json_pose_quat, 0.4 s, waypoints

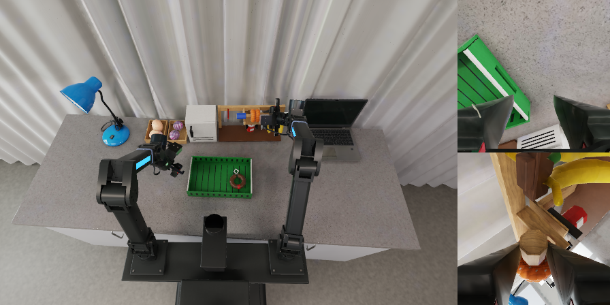R 597 -215 193, 61 58 -54, -66 -1 -75, 28. L 352 212 119, 22 -13 -97, 51 86 0, 49. Camera -133 -39 1094, 50 0 -86, 0 -100 0
{"right": {"position": [0.597, -0.215, 0.193], "rotation": [0.473, -0.707, 0.520, -0.081], "gripper": 0.028}, "left": {"position": [0.352, 0.212, 0.119], "rotation": [0.125, 0.263, 0.956, -0.032], "gripper": 0.049}}

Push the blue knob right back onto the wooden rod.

{"right": {"position": [0.597, -0.214, 0.175], "rotation": [0.474, -0.708, 0.519, -0.067], "gripper": 0.000}, "left": {"gripper": 0.050}}
